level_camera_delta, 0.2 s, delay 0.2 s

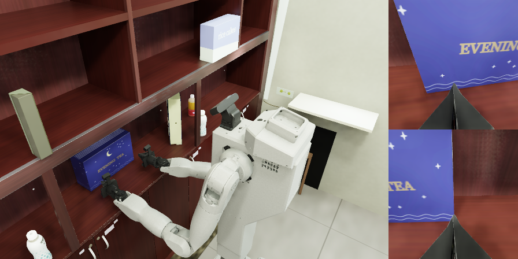R -359 1225 1491, -81 9 57, 58 1 82, 0. L -544 1237 1251, -71 13 69, 70 0 71, 0. Base. Camera 1292, 0 56 83, 100 0 0

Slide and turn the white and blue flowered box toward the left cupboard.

R552501530500513500500 L541501544497516497500
